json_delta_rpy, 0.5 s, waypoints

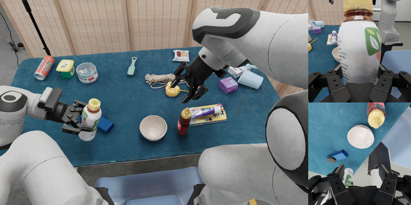R 315 -113 266, -16 56 -81, -89 -44 -13, 66. L 260 214 176, -14 -93 -35, -99 12 7, 56. Camera -200 0 871, 62 -3 -79, -4 -100 0

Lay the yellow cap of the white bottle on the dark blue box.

{"right": {"position": {"x": -14.6, "y": 75.4, "z": 5.9}, "rotation": {"roll": -12.1, "pitch": -4.4, "yaw": 8.4}}, "left": {"position": {"x": 19.8, "y": -77.9, "z": -28.4}, "rotation": {"roll": -16.5, "pitch": -1.2, "yaw": -1.5}, "grip": 0.20}}
